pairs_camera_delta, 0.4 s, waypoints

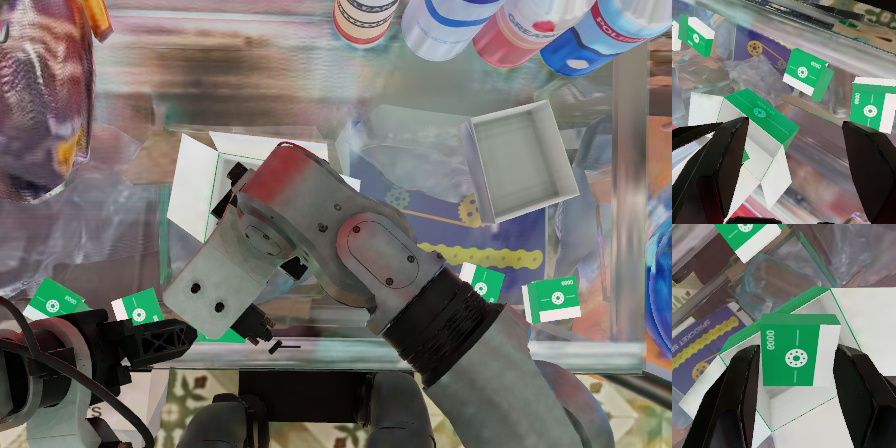R -67 8 610, -25 14 96, -75 -66 -10, 37. L -140 90 583, 45 -2 89, -87 20 44, 55. Camera 699, 5 -1 -100

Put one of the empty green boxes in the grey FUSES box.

R: position x=+2 y=-29 z=+16 rotation rx=+11.0 ry=+3.7 rz=-13.1 grip=-11 | L: position x=-30 y=-10 z=+37 rotation rx=-2.3 ry=-19.9 rz=-4.4 grip=+1
